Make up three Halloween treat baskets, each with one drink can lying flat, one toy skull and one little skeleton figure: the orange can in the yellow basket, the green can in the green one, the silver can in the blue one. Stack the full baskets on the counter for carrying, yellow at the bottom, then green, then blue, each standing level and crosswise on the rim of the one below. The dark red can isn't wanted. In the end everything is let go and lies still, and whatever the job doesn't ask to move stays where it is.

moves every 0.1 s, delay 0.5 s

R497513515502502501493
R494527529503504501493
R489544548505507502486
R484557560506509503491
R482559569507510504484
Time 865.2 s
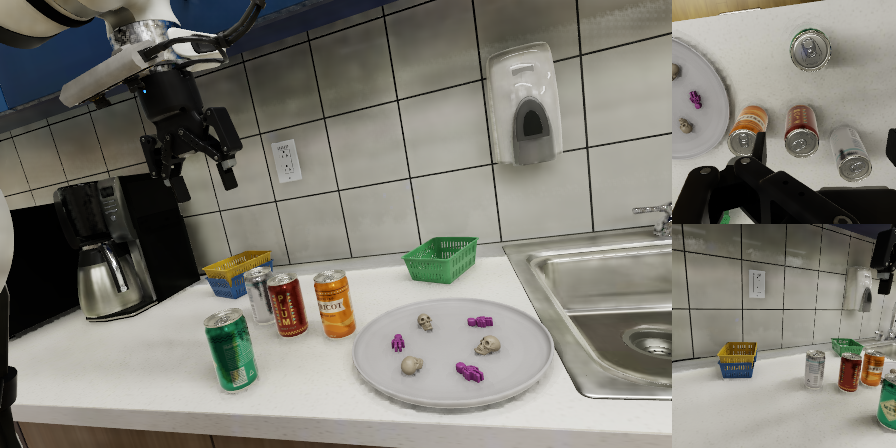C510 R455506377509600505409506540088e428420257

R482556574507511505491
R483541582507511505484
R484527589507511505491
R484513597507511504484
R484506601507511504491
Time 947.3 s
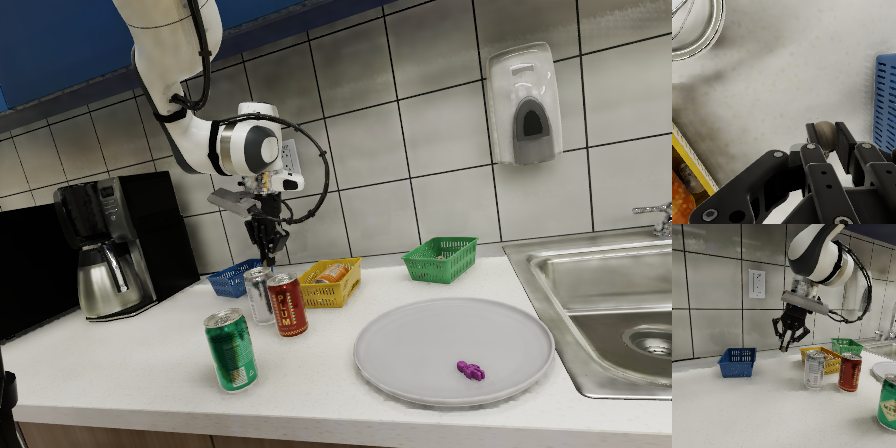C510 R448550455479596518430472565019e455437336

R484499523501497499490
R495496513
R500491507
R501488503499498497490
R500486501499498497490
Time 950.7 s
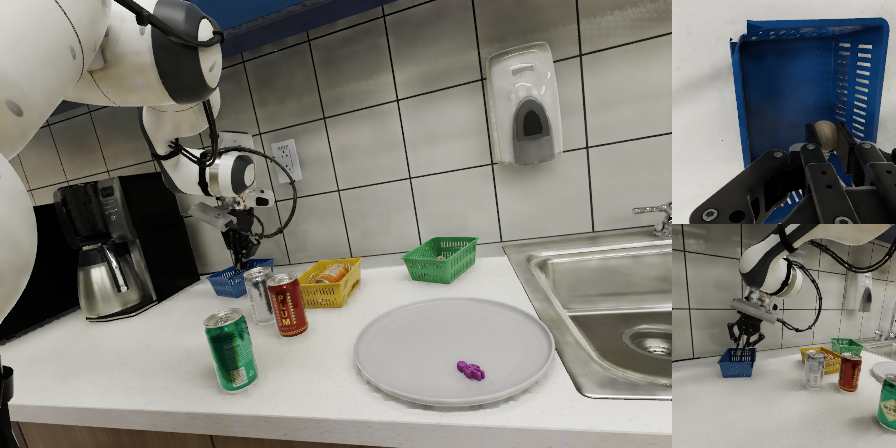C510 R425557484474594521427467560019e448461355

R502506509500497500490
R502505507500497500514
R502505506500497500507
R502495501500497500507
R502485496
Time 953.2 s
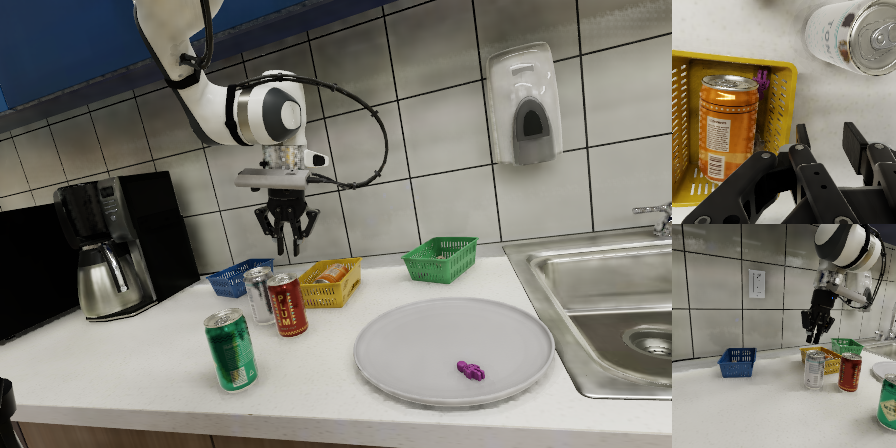C510 R469543432481598506404480520033e458428322

R546498429503481495500
R546501430503481495500
R547507432503481494500
R549511433503480493500
R551514433503480492500
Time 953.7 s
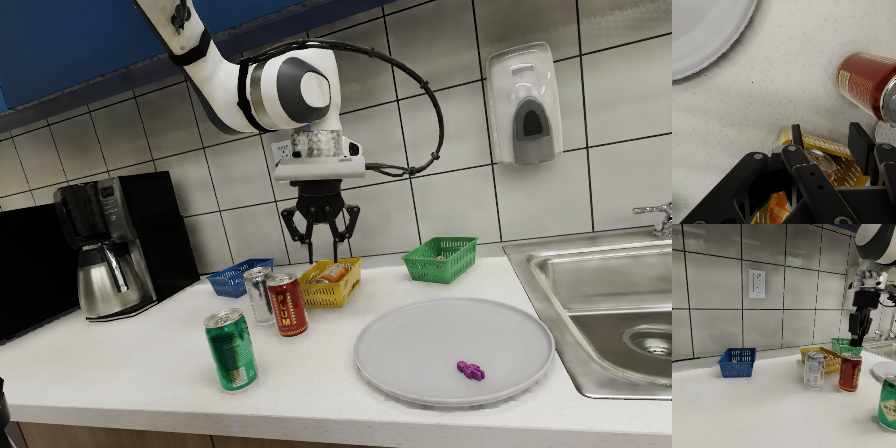C510 R487543406486599502401486500040e454421308

R552515433502479492500
R550517437502480492500
R548518442502481493500
R538521456502484494500
R531523468502487495500
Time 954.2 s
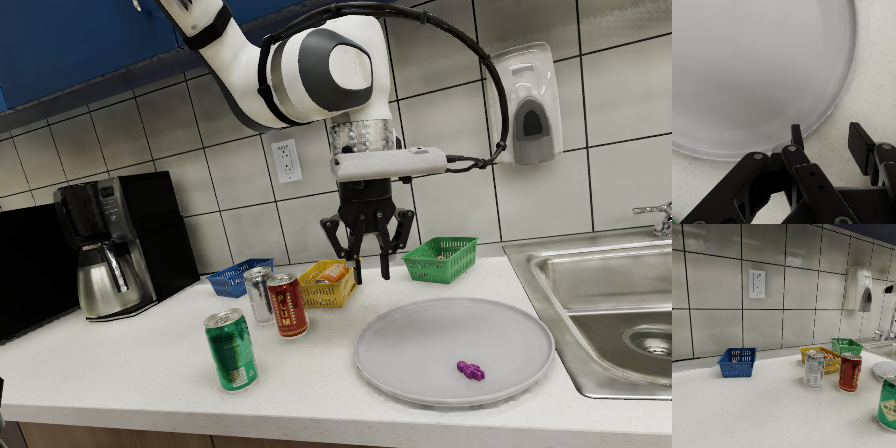C510 R506545378490599499403490478040e451417298

R520521484502491496500
R513520496501493497500
R510513503501495497500
R509507505501496497500
R509503506501496497500
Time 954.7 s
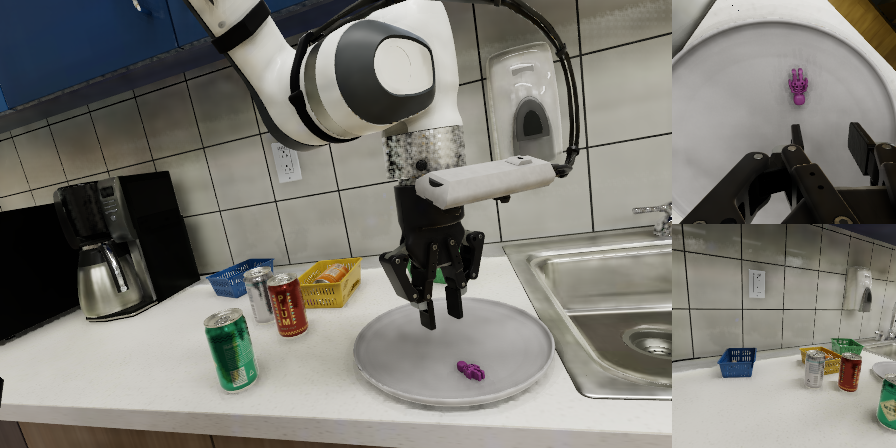C510 R524554351497600499409496458040e453417294

R508500505501497498500
R508500505501497498500
R508500505501497498500
R507500505501497498500
R505500504
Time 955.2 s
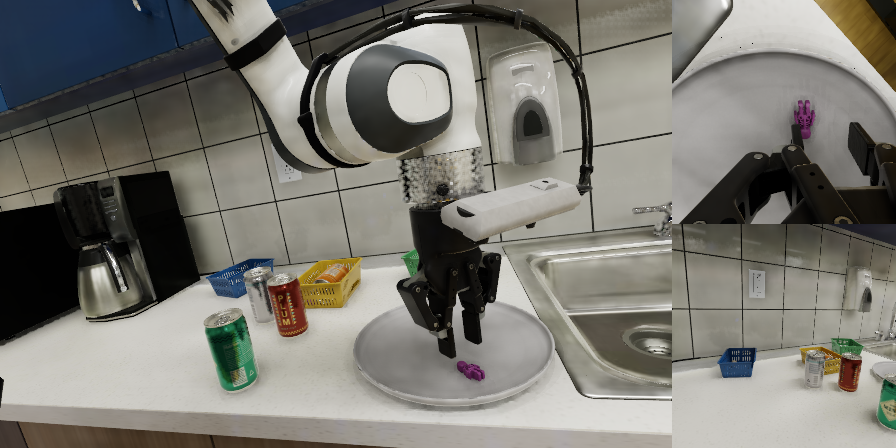C510 R527560348498600499411497454040e456418295

R504500503
R503500502
R502500501
hold
hold
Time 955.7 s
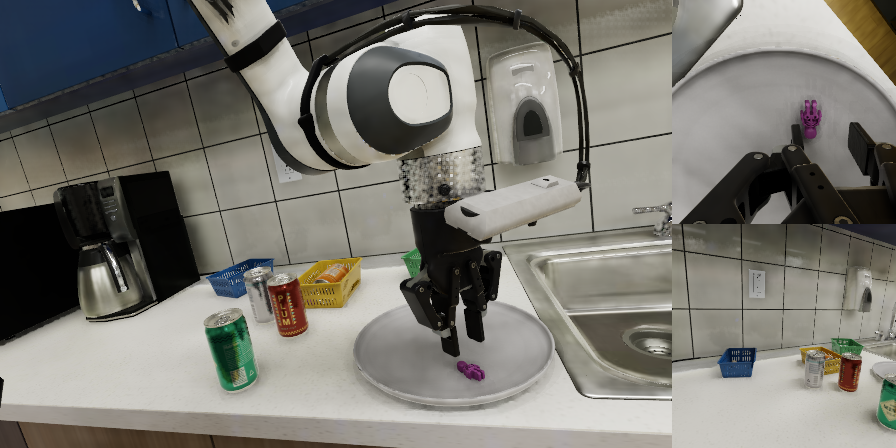C510 R528560348500600499412499452040e457418295

hold
hold
R499506500
R499513501
R499520501500501500500
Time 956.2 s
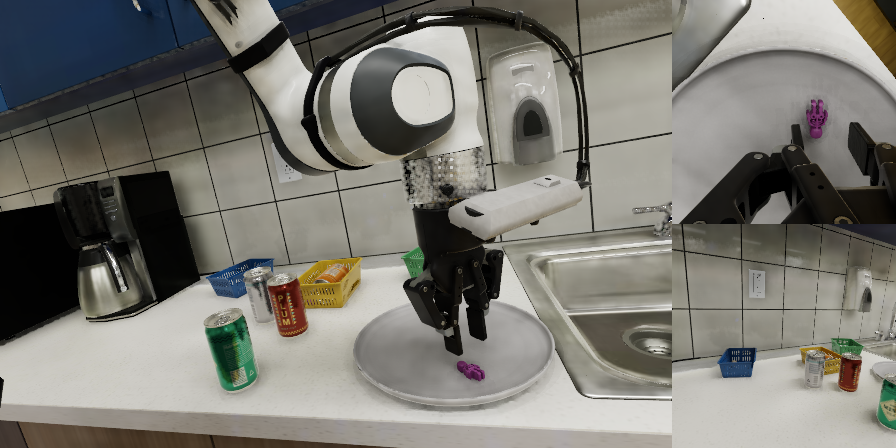C510 R529560349500600500413500451040e458418296

R499524501
R499523500
R499520500
R499514500
R499509500
R500504500
hold
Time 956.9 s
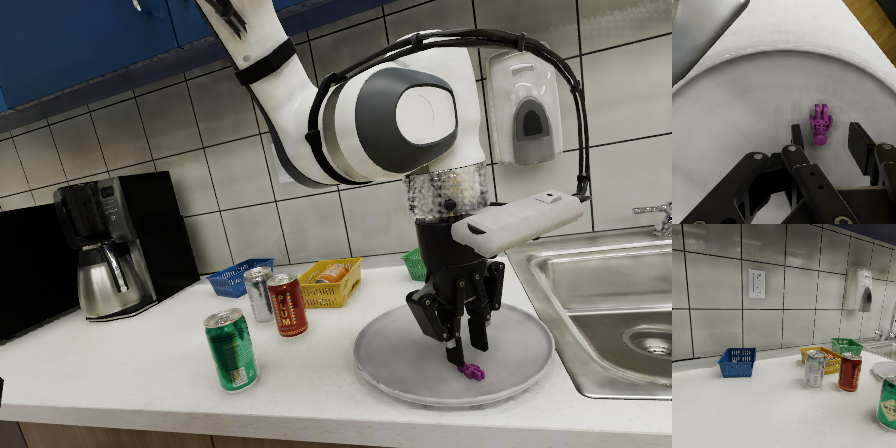C510 R529565349500600500413500451040e460419298

R500500500500502500460
R500499500500502500460
R499500500500502500464
R499500500500502500473
R499500499500502500483
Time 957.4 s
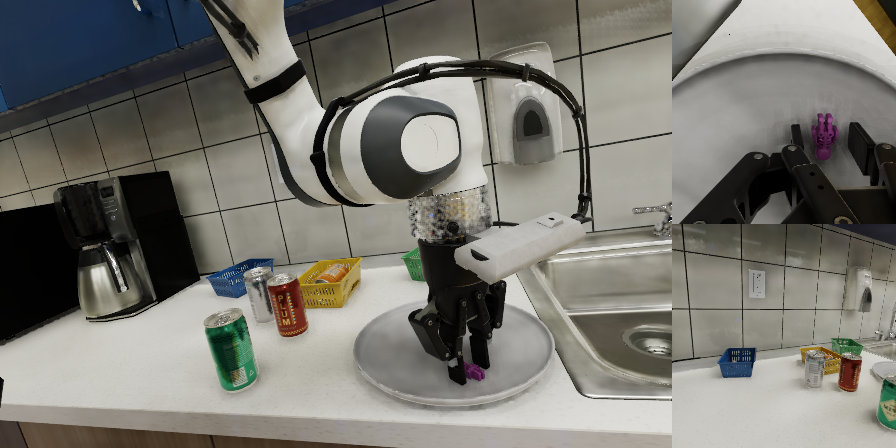C510 R528569349500600499413499451040e464421300

R499500499500502500488
R499500499500501500488
R499500499500501500488
R497484501500500500490
R496468503500499500490
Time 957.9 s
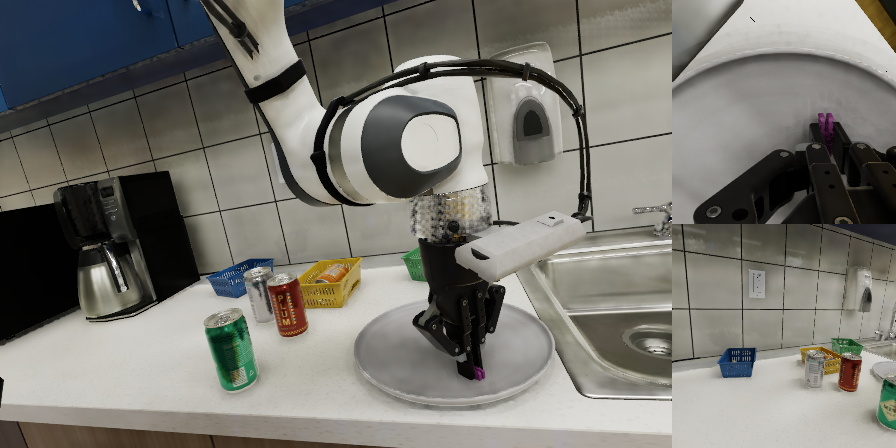C510 R529569349500600500413500451012e464421300

R487454515502493500490
R477444527503488500490
R461448545504480500490
R449456558505475500490
R441465566506471501490
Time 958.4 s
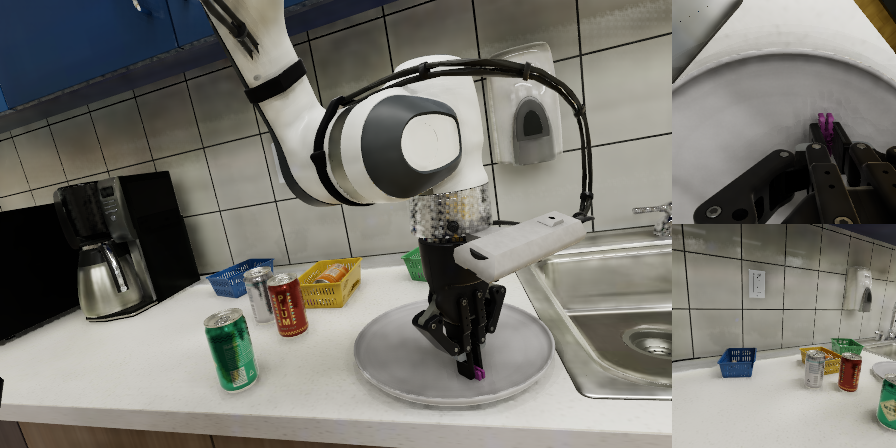C510 R529569349500600500412500452012e463421300

R439471569507469502490
R440475569507468502490
R443477569507467502490
R443481570506467502490
R443485571506467502490
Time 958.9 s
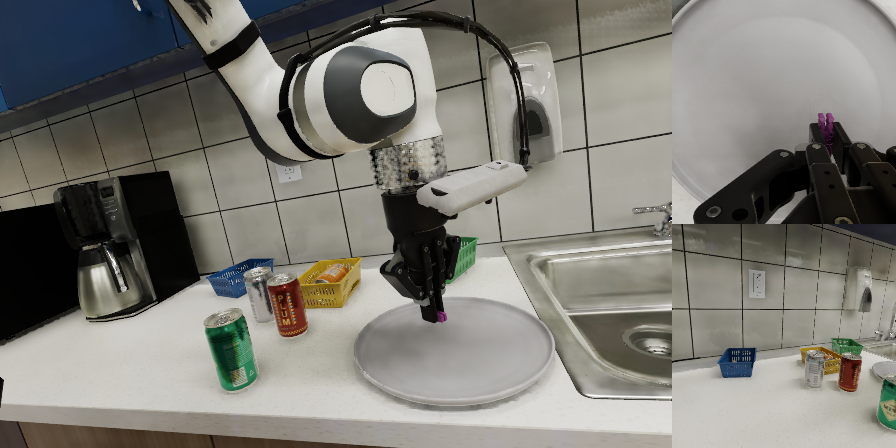C510 R521554363502600503422504437012e453417296

R443491574506467502490
R443497576506467503490
R444500578506467503490
R445502579506467503490
R445503581506467503490
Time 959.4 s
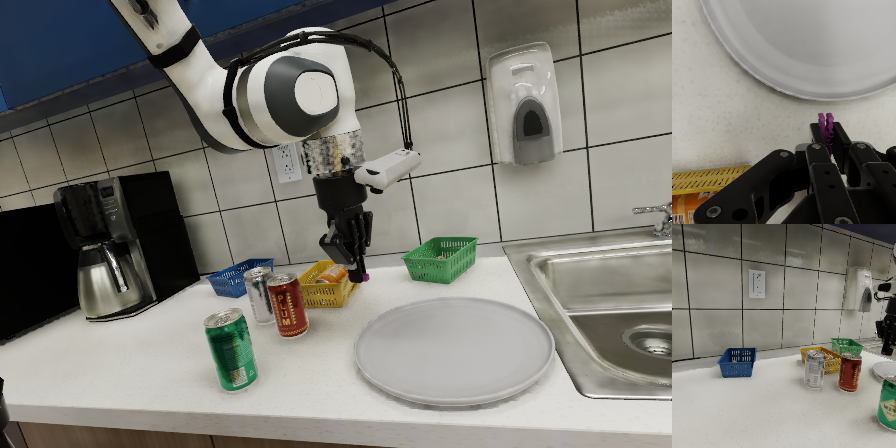C510 R499546389501599512452511413012e448417298

R445503582506467502490
R445503582506466502490
R446504582506466501490
R446505582506466501490
R446506581505466501490
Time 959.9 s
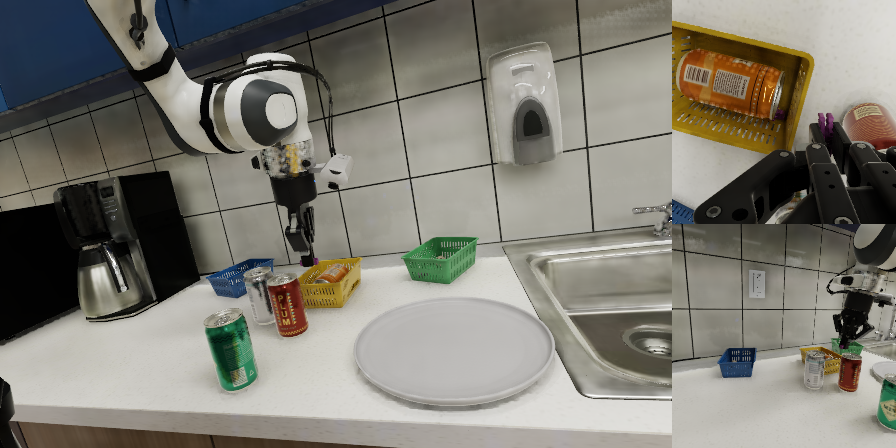C510 R480544413496598517485516402012e450419306

R446506581505466501490
R446507582505466500490
R446507582505466500490
R445508582505466500490
R451511574505470501490
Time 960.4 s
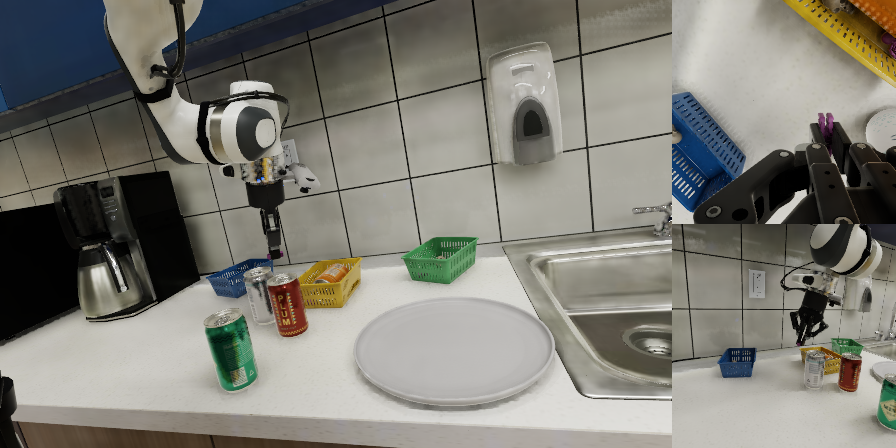C510 R457544443487596523527526407012e455429324

R458514566504474501490
R472515549503481501490
R482514535502486501490
R490509521501490501490
R493503512500493500490
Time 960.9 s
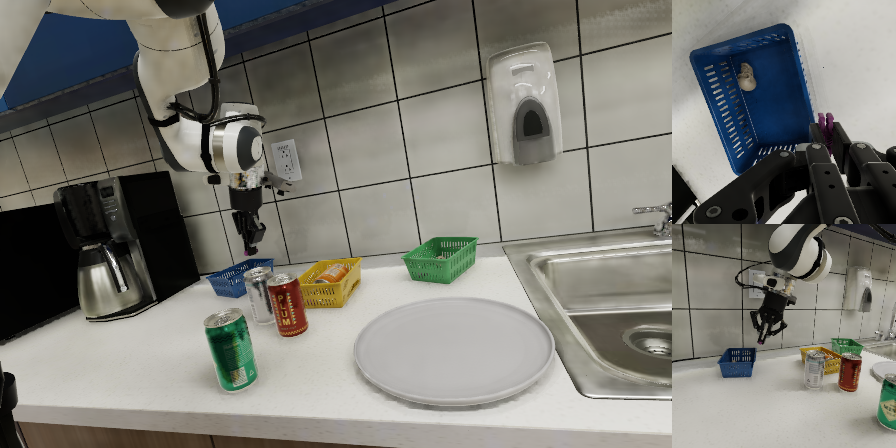C510 R437545470479595523560531427012e457444342

R494498507500494500490
R493496503500495500490
R492497501500495500490
R492498500499495500490
R493499500499496500490
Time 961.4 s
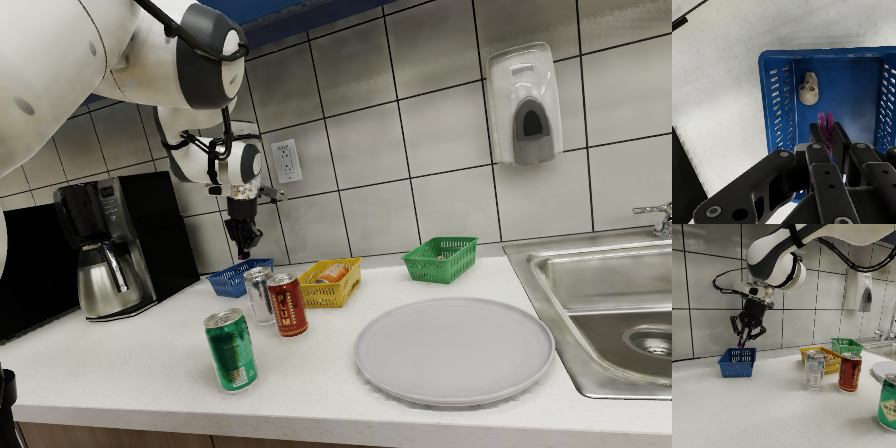C510 R429551484474594522571534439012e455460354

R495500501
R498501501
hold
hold
hold
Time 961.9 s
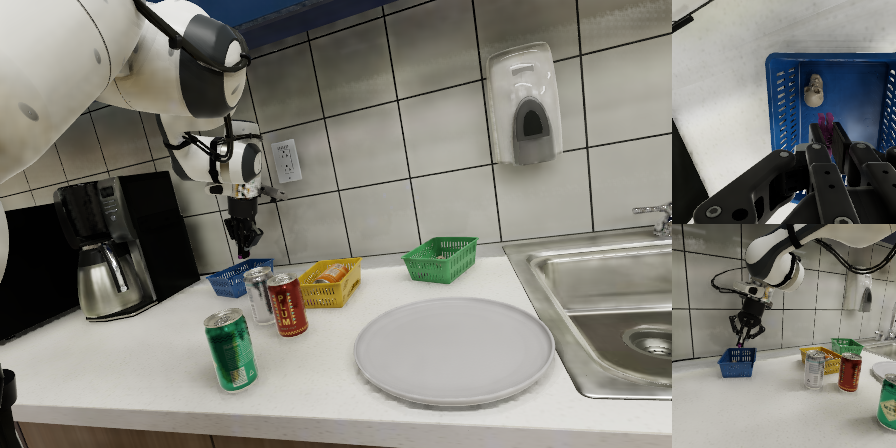C510 R428550485473594521573534441012e455462355

hold
hold
R494507494
R487515489
R478526483
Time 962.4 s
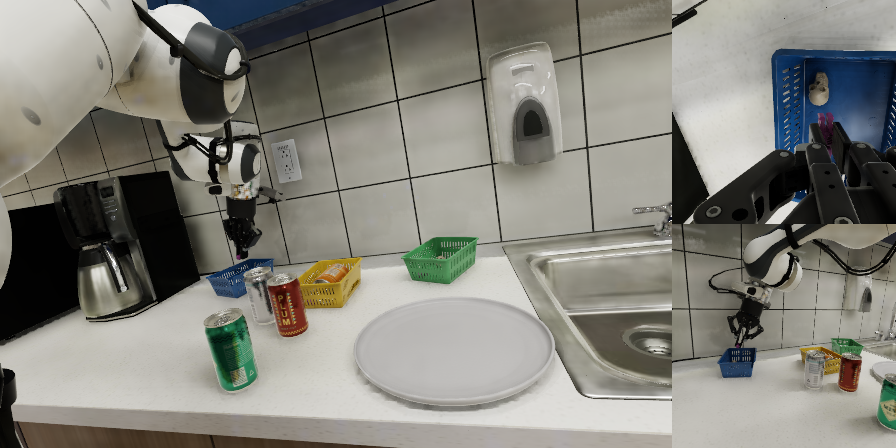C510 R427550486473594521574534442012e454463356

R472533480
R472535481
R475533482
R482527487501503499490
R488523492502504499490
R495516496502504499490
R499510498501504499490
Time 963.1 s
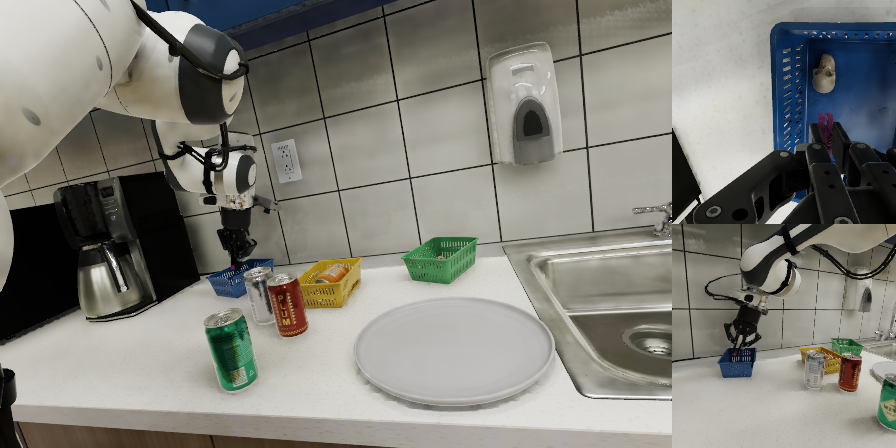C510 R421557482472594519575534443012e453463356

R501505498501504498490
R502502499501504498490
R502502499501504498514
R502502499501503499509
R507491500501503499508
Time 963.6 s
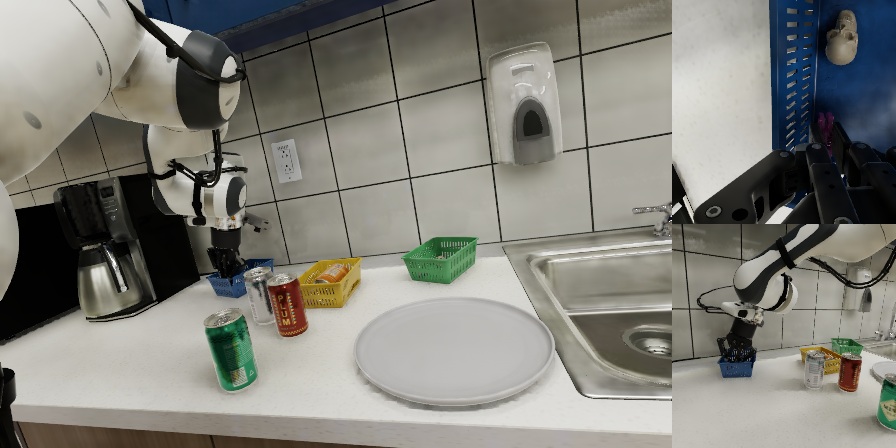C510 R414567479471594519575535444012e452464356

R512481501501503499500
R517464501501503498500
R521450501501502498500
R522445491501504494505
R521445480501506490505
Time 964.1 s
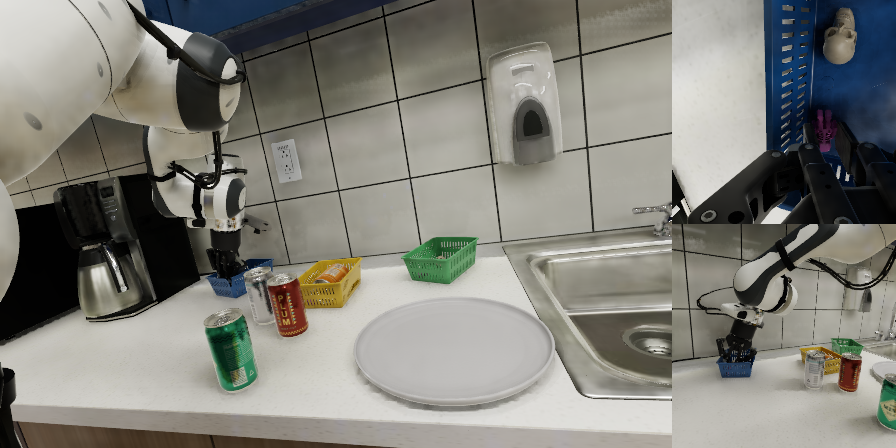C510 R414567479472594520575534443021e452464356

R521459461503510483511
R522472444505514478507
R523482431507517473513
R524487422508519472508
R525487418509519472514
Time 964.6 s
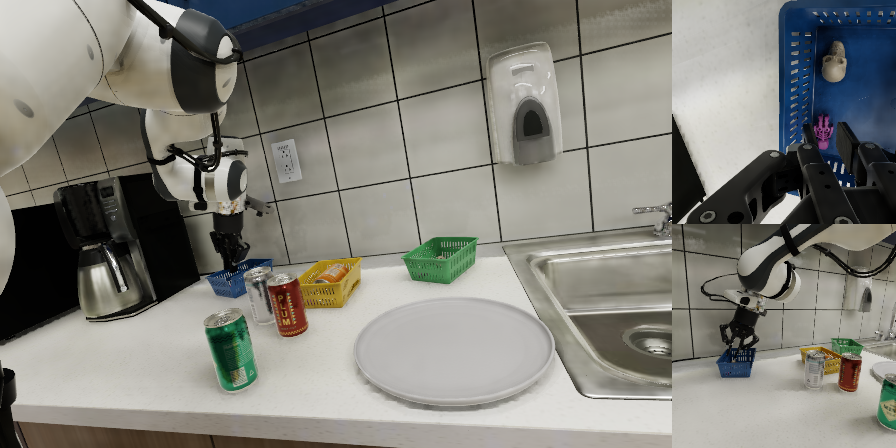C510 R419555482475594525574535442024e452458353

R527485418511520473508
R527483419511520473514
R526483421512519474509
R527484422511520474514
R527483424512520473508
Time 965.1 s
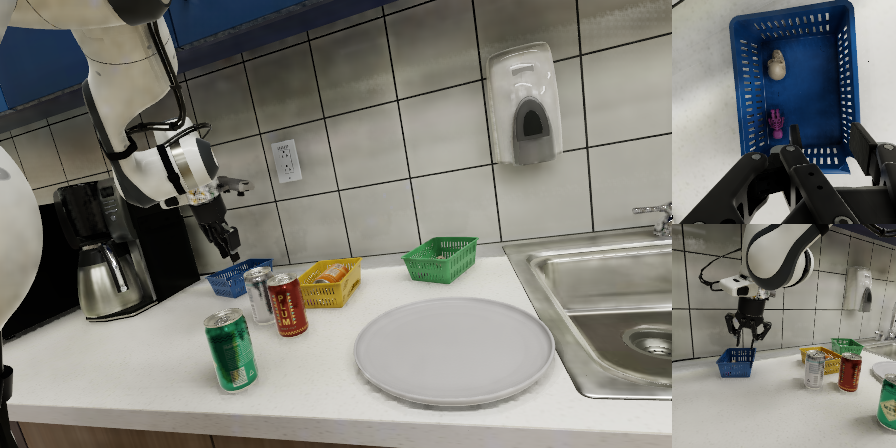C510 R426547468509594534571518432043e443440341

R527484427512519473513
R526485431512518473508
R524490441510516477510
R522495451509513481505
R518499467506509487500
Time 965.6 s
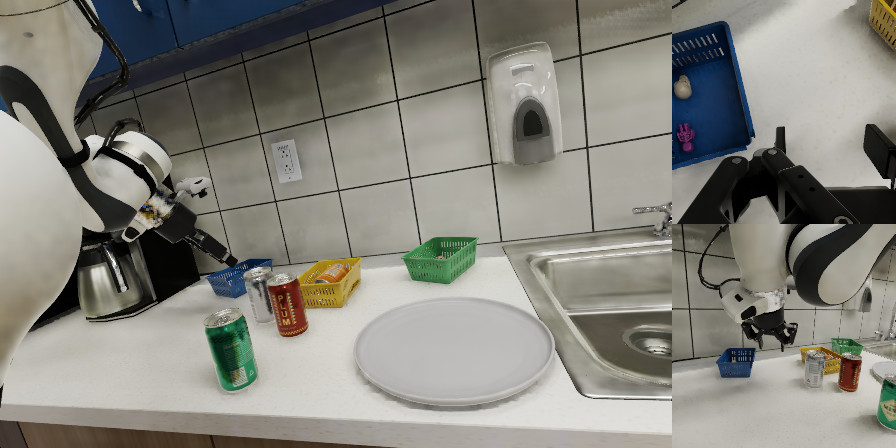C510 R434543443550577539558504418064e432428325

R515503479504506492500
R511502489503504495500
R508501494502502497500
R505499496501501498500
R504499497
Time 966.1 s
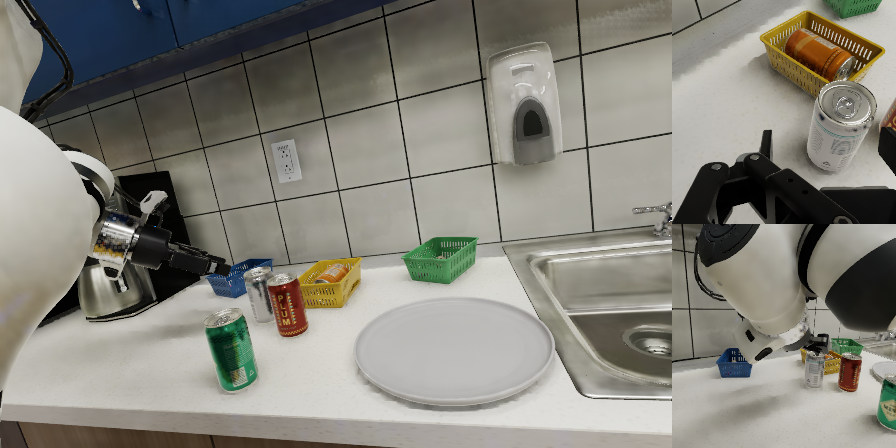C510 R441541422578553534540499409079e426425319

R504498497
R504498497
R504499497
R502499497
R501500498
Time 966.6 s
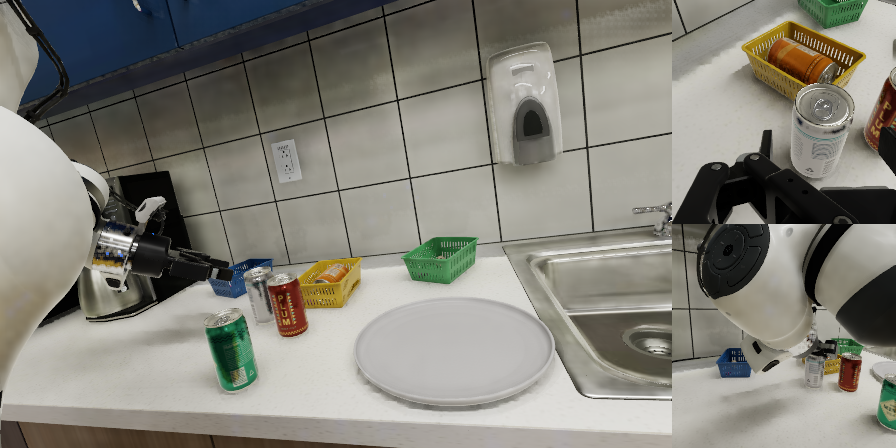C510 R443542419581548533538500407079e425426320

hold
hold
hold
R503508500
R506518501
R511528502
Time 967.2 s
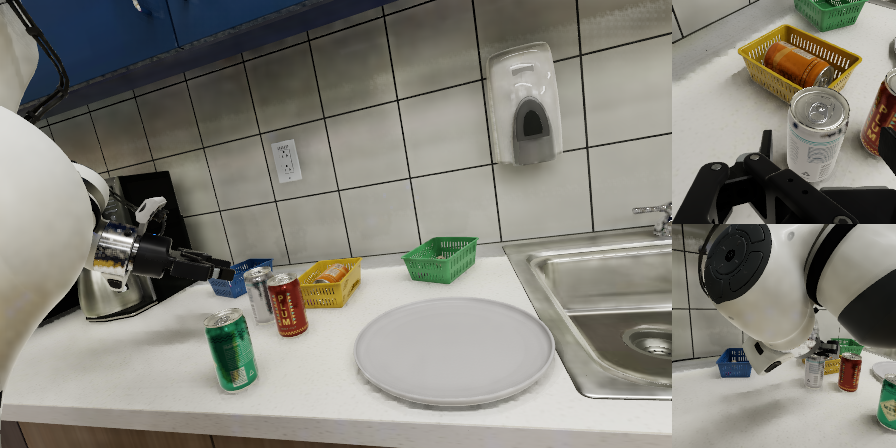C510 R444542418582547532537500407079e425426320

R514537505
R517540508
R520540511
R521533514500500502495
R521527516500501502495
R516519516500500502495
R511515515
R507511512
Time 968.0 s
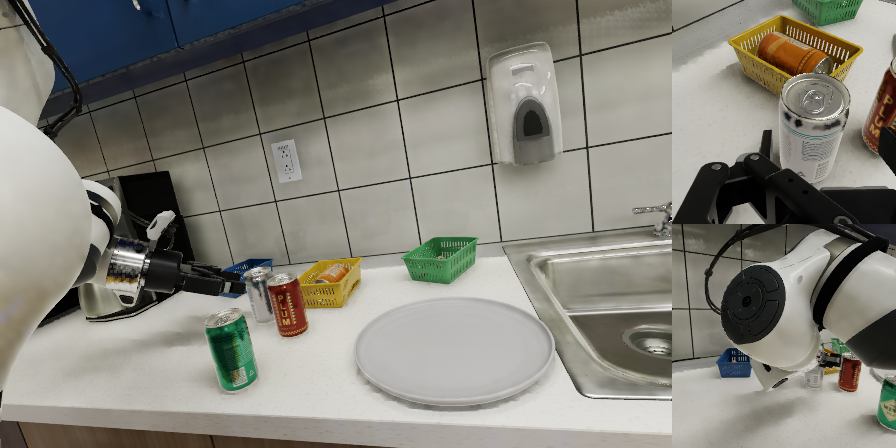C510 R449550417583545533537499407079e425429324

R504509510
R502507509
R501506509
R500506509
R501507508
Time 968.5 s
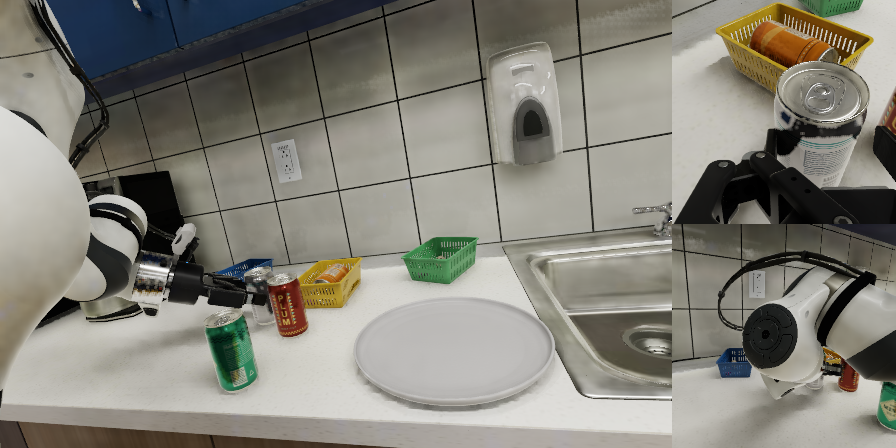C510 R455557419583545532536499407073e425432330

R501506507500500502460
R501504505499500501460
R500502503499500500460
R499501501499500500460
R499501499499500500460
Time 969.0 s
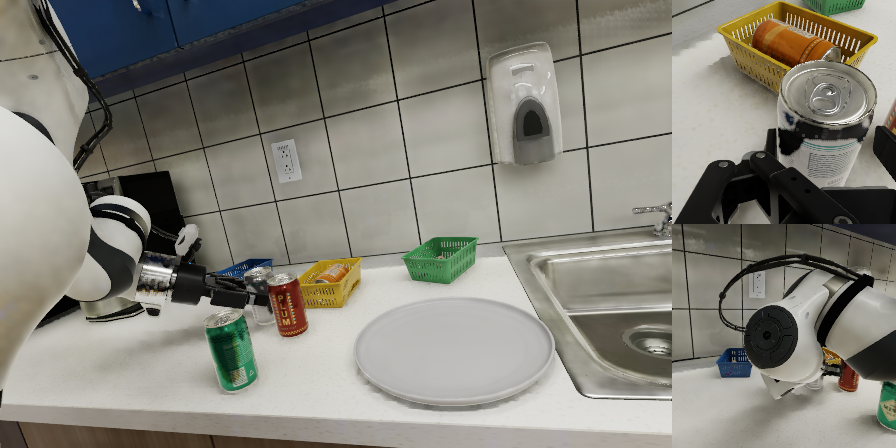C510 R456558420583546532537500407073e425433330

R499501499499500500460
R499501499499500500460
hold
hold
hold
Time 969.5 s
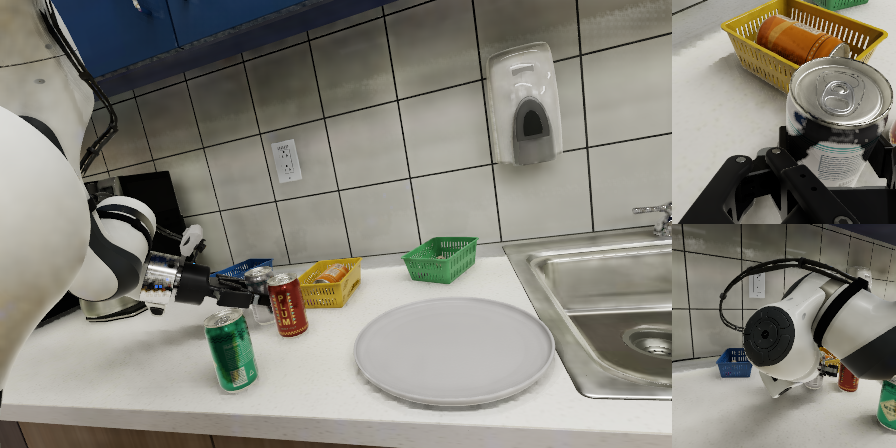C510 R456559422582547533537500407057e425433332

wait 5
R500501498
R500501498
R499487499499501503490
R499474500499502507490
R496462505503507512490
R495451510508512515490
R492448518516520517490
R489453524521527519490
R485462529526532520490
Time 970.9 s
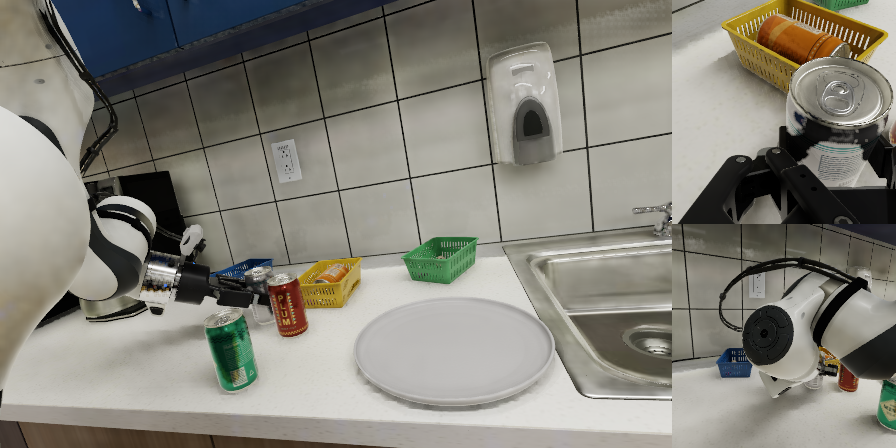C510 R456559422582548532536499407057e426433331

R484470533529537520490
R484477535531539519490
R484482537531541519490
R484488538530542518490
R483491539529543519490
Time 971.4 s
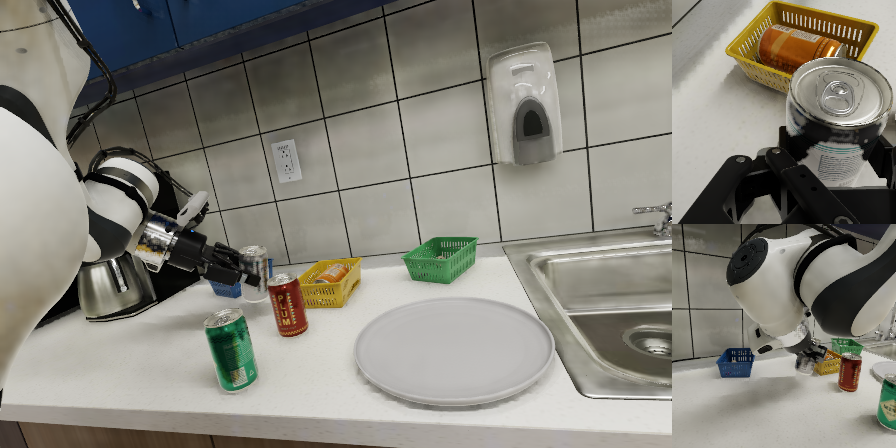C510 R452548428576562522514517402057e428430327

R483493540529543519490
R482493541529543519490
R482494542530543519490
R481494543530542520490
R481495543530542520490
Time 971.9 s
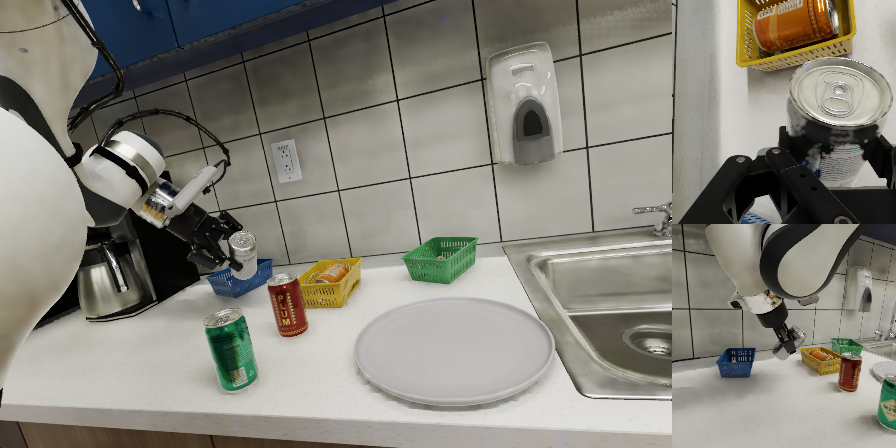C510 R444542440564576514461547421057e429432331

R482496543530542520490
R483497543530542520490
R483498543530542520490
R484499541529541520490
R484500540528540520490
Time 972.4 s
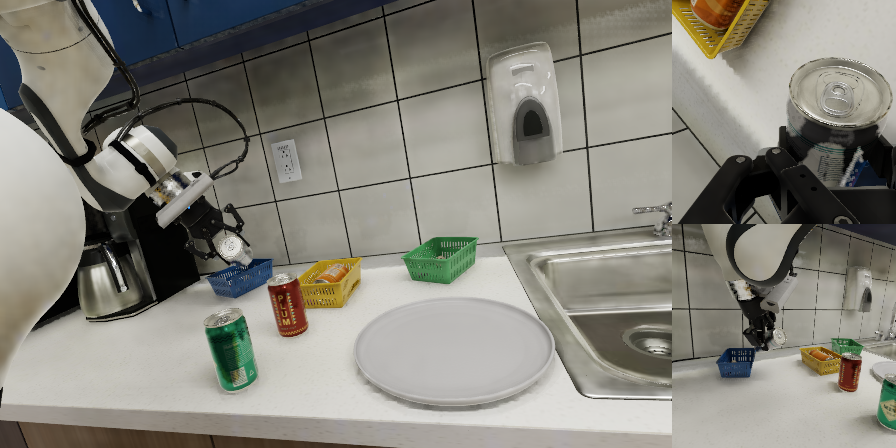C510 R435543455548587514418550472057e428438338

R487502534523534516490
R489503528519529513490
R492503519513520508490
R495502513509513504490
R498498507505508502490
